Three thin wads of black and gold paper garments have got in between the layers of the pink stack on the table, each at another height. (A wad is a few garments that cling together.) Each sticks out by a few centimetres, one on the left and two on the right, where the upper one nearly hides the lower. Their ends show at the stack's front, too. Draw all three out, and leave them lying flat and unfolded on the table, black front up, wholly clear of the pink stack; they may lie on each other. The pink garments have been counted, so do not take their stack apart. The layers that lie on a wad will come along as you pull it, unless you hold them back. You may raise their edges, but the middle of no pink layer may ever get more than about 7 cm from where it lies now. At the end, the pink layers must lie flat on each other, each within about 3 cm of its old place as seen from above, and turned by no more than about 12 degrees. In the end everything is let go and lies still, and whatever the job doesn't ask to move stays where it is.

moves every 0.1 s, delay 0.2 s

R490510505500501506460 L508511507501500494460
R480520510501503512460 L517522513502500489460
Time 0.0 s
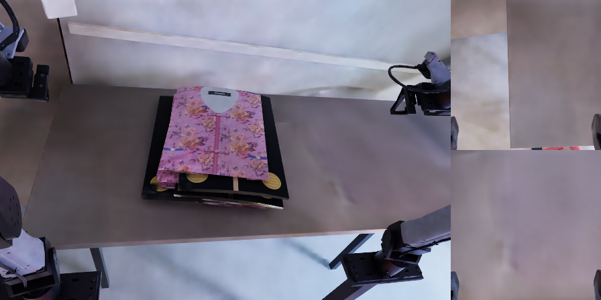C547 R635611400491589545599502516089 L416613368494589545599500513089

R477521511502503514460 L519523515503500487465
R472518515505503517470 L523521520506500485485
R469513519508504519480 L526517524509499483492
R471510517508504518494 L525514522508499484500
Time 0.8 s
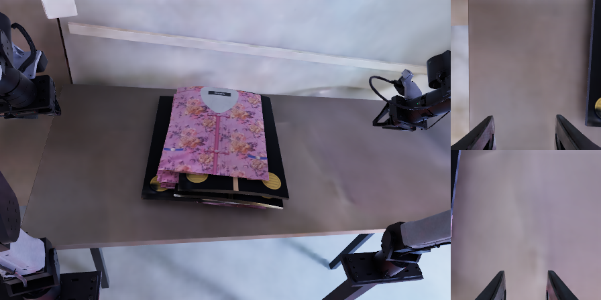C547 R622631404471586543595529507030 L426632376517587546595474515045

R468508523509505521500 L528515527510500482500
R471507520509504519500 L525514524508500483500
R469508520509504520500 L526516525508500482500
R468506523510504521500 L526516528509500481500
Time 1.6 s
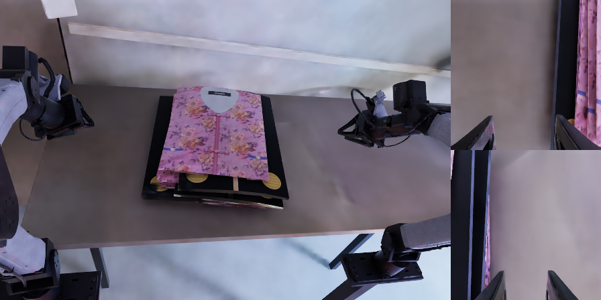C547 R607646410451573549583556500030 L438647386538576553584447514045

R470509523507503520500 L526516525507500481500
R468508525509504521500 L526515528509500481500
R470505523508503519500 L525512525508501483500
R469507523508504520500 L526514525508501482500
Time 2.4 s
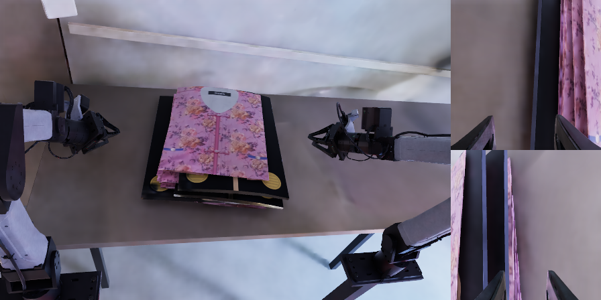C547 R591665417435554554559580492030 L452667398559557558562422514045

R471497522511503520500 L524507524510501483500
R480492517510503515500 L518500517509502487500
R484487517511503514500 L515496515509502489500
R486485515511503512500 L513493514509502490500
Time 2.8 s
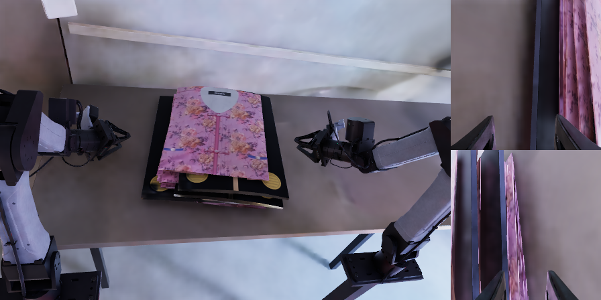C547 R584671420430543557547588491030 L457673403565546561551415511045

R486492513509503511500 L514499511507502490500
R487496510506502509500 L513502508505502491500
R490494509506502508500 L512500506505502492500
R491492509506502507500 L511498505505502493500
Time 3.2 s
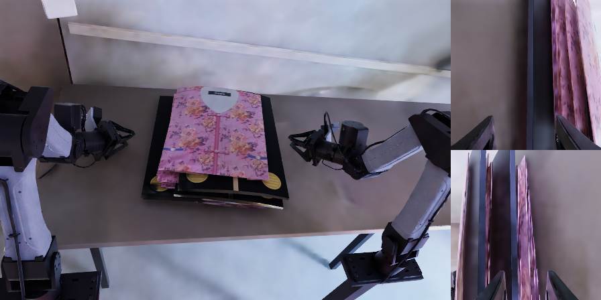C547 R580672423428535560539592493030 L459675407567539563544411508045

R491493509506502507500 L511498504504503494500
R491494508506502506500 L510500503504503494500
R491495508506502506500 L510501503503503495500
R494492508506501505500 L508500502503503496500
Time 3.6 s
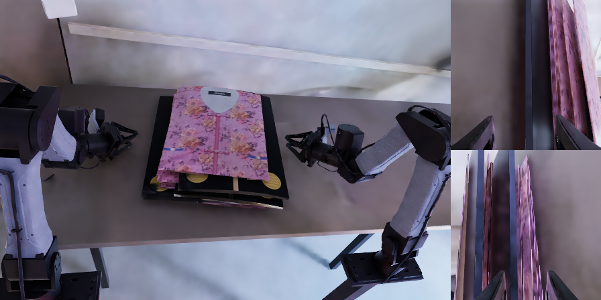C547 R578674424427532561534594493030 L461676408569535564540409507045

R495490508506501504500 L507496502503503497500
R497488507506501503500 L506494501504503497500
R497489507505501502500 L505495501503502498500
R497491506505501502500 L505496500503503498500
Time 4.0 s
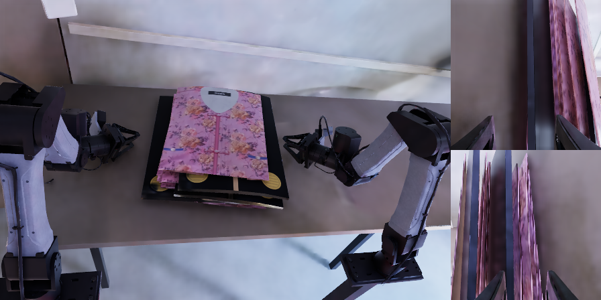C547 R577674424427529562532594493030 L462677409569533564539408506045

R497491506504501502500 L505498500502503499500
R497492505504500501500 L504498499502502499500
R498494504 L503498500
R499497502 L501498501
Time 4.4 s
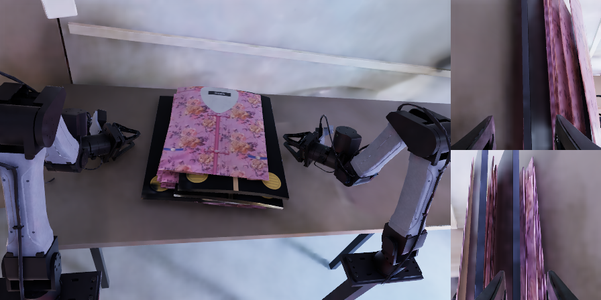C547 R577673425427527563531595496030 L463676409570532564538408504045

hold
hold
hold
hold
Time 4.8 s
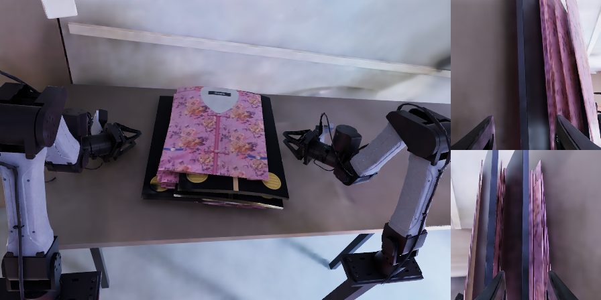C547 R577671426427525563530595497030 L463676409571530564538407502045

hold
R490505498 L509504501
R481508497 L519508502
R475508497 L526509503
R479504499 L523507506
R485499502501503501500 L516501509501496501500
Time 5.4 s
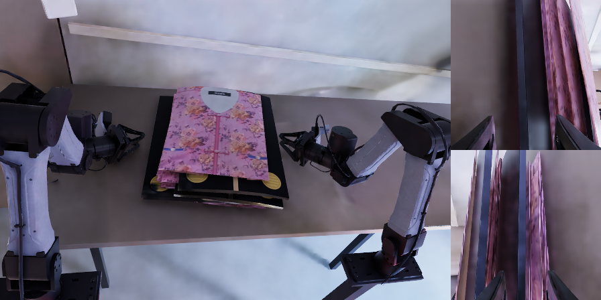C547 R571674424426527561532595497030 L469678408573531561537407503045

R494498504500503502500 L506498511502496501500
R495498503500503502500 L504497510502496501500
R495499503499503501500 L504499509501496501500
R493499501 L506500507501496501500
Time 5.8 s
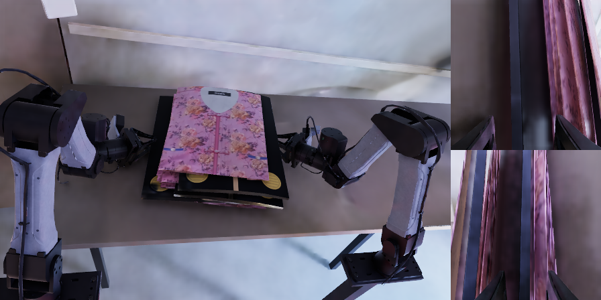C547 R567675424426526562532595498030 L474679409573531561537407502045

R492499500 L507500507501497501500
R494501500 L504500507501496501500
R495501501 L504499508501496501500
R494502501 L504499507501496501500
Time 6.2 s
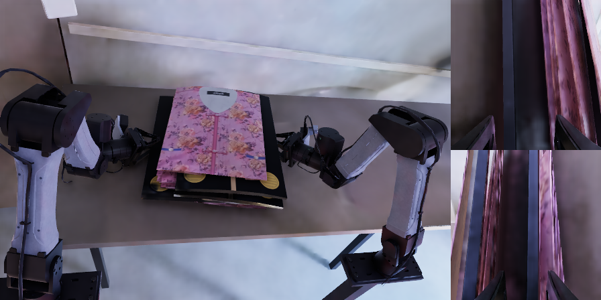C547 R564674423426526563532595499030 L477679409573531561537407502045

R496502500 L503499507501497501500
R498503500498501501469 L500499506501497501460
R500504500498501501469 L497500506501497501460
R501505500498500500486 L497500506501497501477
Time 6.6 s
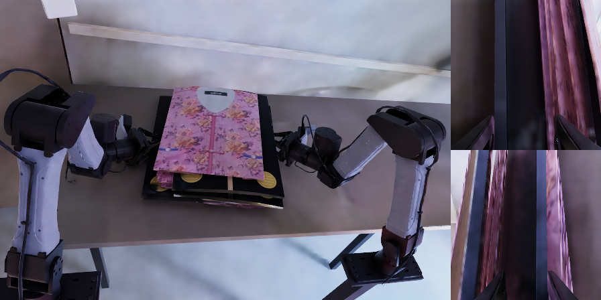C547 R562672424426523564529596500012 L479678410574529561536407501015

R503515496495500496491 L496509502498496503494
R503514496496500496492 L494513501497496505500
R503513496496500496492 L494513501498496505500
R503513496496500496492 L494513501498496506500
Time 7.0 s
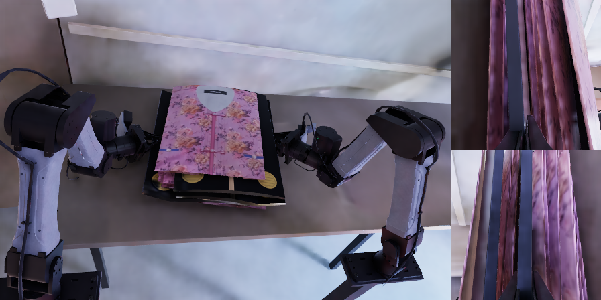C547 R562671425426521564528596500008 L480675411575526561533406500004

R503513496497500496492 L494513501498496506497
R503512496497499496492 L494514501498496506497
R503511496497499496492 L494513501498496506497
R503511496497499497492 L494514501498496506497
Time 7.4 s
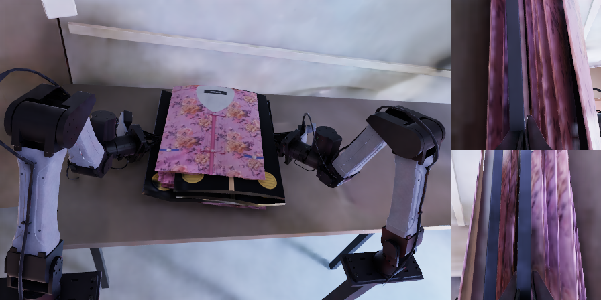C547 R562672424426522564528596499008 L480675411575526561532405500003

R502511497497500497492 L494514501498497506498
R503510497497500497492 L494513501498497506498
R502510497497499497492 L494514501498497506498
R502510497497499497492 L494514501498497506498
R502509497498500497492 L494514501498497506498
R504513496497500492492 L493510501498497502498
R506518495497500486492 L493505501498497498498
R508522494497500481492 L492502501498497494498
R510527493496500478492 L491499500499497492498
R509528493496500481492 L487498499500497492498
